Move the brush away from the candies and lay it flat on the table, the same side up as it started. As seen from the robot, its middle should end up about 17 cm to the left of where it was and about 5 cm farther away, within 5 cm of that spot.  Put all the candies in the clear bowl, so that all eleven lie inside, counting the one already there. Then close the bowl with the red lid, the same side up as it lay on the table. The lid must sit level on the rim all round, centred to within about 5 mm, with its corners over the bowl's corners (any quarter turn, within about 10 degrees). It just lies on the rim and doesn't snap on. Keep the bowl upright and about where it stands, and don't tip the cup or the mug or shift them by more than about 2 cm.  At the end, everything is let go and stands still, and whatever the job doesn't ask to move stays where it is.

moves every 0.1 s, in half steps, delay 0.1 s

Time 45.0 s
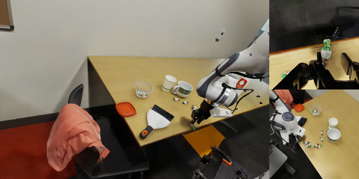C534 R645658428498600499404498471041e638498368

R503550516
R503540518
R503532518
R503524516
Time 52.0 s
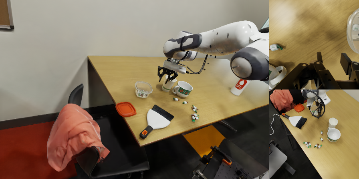C534 R599636487500600504403499524040e619522376

R687520469510554509500
R686522473512554508500
R677526479512550508500
R667528482512548508500
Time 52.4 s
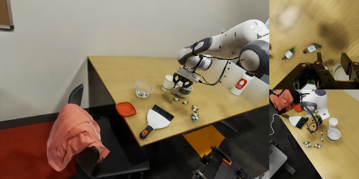C534 R630642485499600508414495550040e625517378

R638532487511540506500
R614534491509534507500
R572542496509522505500
R543552501509514503500
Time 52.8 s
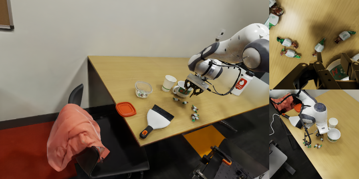C534 R646647484498599510423492564040e628518380

R521540503508506501500
R511526504508502499500
R507510507508500499500
R508498509508500499500
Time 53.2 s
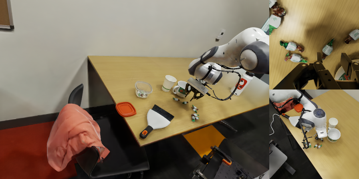C534 R647653484498599510425492566040e629520382

R510494511508500501500
R512494508506500501500
R511496504
R510498500
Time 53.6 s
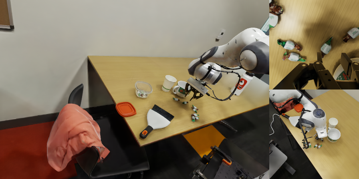C534 R647652485498599512425490566040e629520383

R508500499
R505500495
R501500494
R499500494
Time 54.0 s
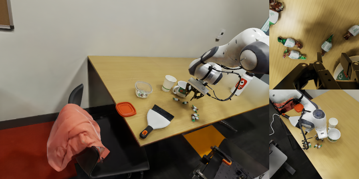C534 R649652485498599513425490565040e630520383

R499500496
hold
hold
hold
R498498498
R498498498
R498498498
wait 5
R498512500
R494528503500500498500
R495544505
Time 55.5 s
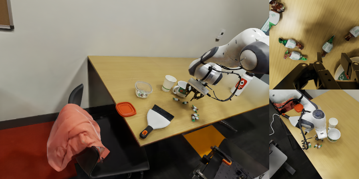C534 R648653485498599513425490565040e629521383

R497558509
R502562514
R505562519
R506554525
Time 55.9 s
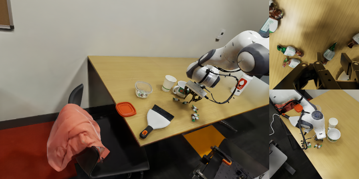C534 R647659483499599512425491566040e629524384

R507546527
R505536528
R502528524
R502522522
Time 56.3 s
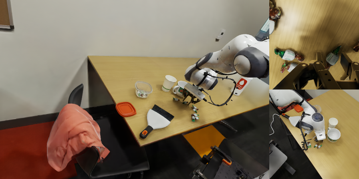C534 R648662484499599512425491566040e628526385

R502518522
R501518520502498502492
R501516520502498502492
R503516516502498500489
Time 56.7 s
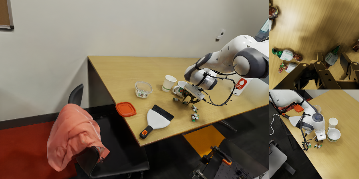C534 R647663485498599513425490565032e629528386

R504512512500500500495
R501506508500500500490
R498502502500500500495
R496498499500500500474
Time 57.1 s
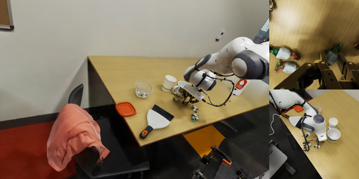C534 R648665487499599514425490565022e629529387

R497492494500500500477
R499492494500500500478
R499490494500500500478
R499488494
R499486494
R501486494
R501486492
R501486492
R501486492
R501486492
R501486492
R501488492
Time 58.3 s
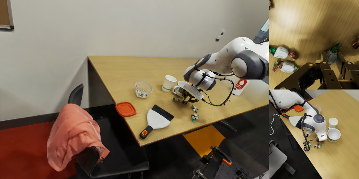C534 R648664487498599514424489565022e629529387

R502490489
R502494488
R502496489
R501498492
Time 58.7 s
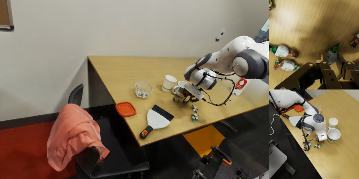C534 R648663487498599514425489565022e629528387

R501500496
hold
hold
hold
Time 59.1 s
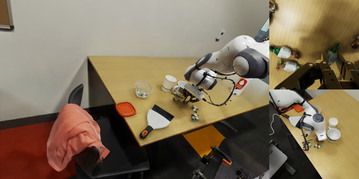C534 R648662486499599514425490565022e629526386

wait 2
R500484498
R499466496
R488438492498498500490
R477414486496496501490
R440400478494488501490
R409394475492480501490
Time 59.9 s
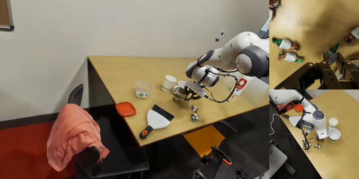C534 R644651487499599514421490560022e627521381

R370402473492472499490
R347412473489468498490
R336428475489464496490
R333440483489464496490
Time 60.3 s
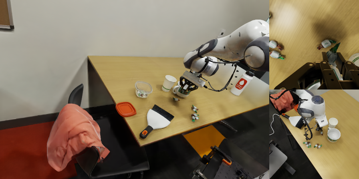C534 R621637483497599510410493543022e624514374

R333450493491462495490
R334456501491460493490
R331466506491460493490
R325478511491458493490
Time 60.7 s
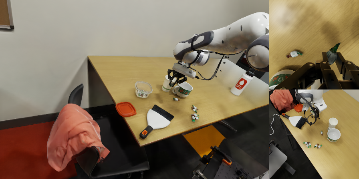C534 R598629480496600506403495525022e619514370

R322500515493458493490
R322520517492456491490
R341556518494460491490
R362584521494464491490
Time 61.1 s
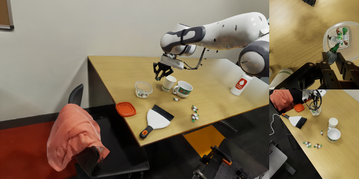C534 R571626478497600501400497504022e615521371

R405610526495474493490
R442624528497482494490
R472616527497490496490
R484602523498494498490
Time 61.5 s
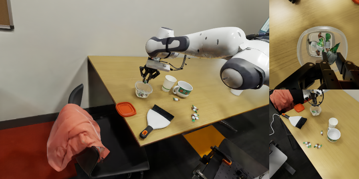C534 R560641479500600500400500493022e611536376

R487582520
R485566517
R484546513
R484530511
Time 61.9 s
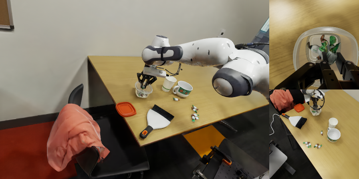C534 R561650480502600499400502491022e611544379

R484520511
R483516509
R485516509
R487518506
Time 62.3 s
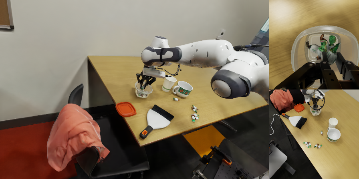C534 R560651481502600499400501491022e611546379

R491518506
R493512505
R494504503
R494498501
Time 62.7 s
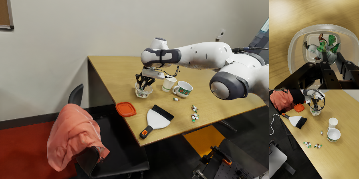C534 R559653482500600499400500491022e612548380

R496496499
R497496496
R501498494
R503500493
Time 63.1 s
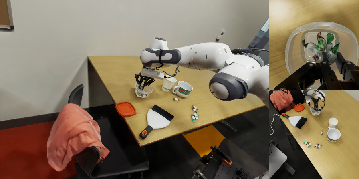C534 R558653482500600500400500491022e612549381

R503500493
R503500495
R501498496
hold
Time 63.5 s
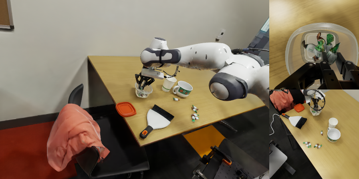C534 R558653481500600499400500491022e612549381

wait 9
R504498499
R504498499500500500514
R502498500500500500510
R502478500500500500510
R502460502
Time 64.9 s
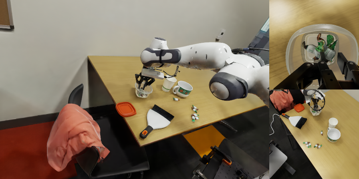C534 R559653481500600499400500492032e612547380

R514432500
R526410498
R570408494500494500500
R612416492500490498500
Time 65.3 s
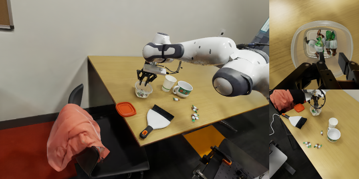C534 R561642482499600500400499493032e613540379

R656442488498488498500
R682464486500486500500
R694488484502484500500
R696500484502482502500
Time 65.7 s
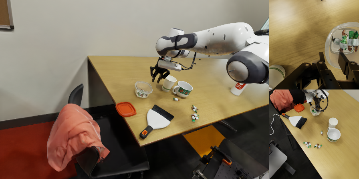C534 R589634482501600498401501489032e619523376

R692508484502482502500
R689510489505482503500
R685510494505482503500
R682512498507482503500
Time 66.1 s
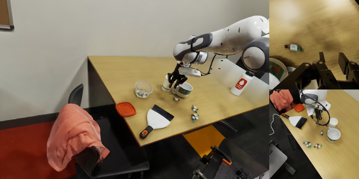C534 R619637479501600496401501483032e627514377

R679516503507484503500
R678518507507484503500
R670524510507484503500
R663526516509484503500
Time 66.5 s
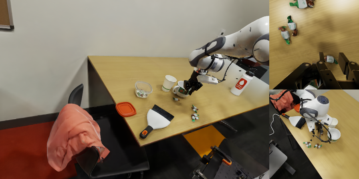C534 R648641477501600495402500479032e636511380

R635532518509484503500
R609538522509486503500
R567548525508488501500
R537558530510490500500
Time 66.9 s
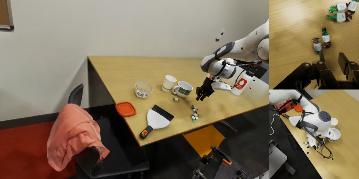C534 R664645475499600495403498476032e641511383

R516550534510490498500
R506536536510492498500
R504522538510492498500
R505510540510494498500
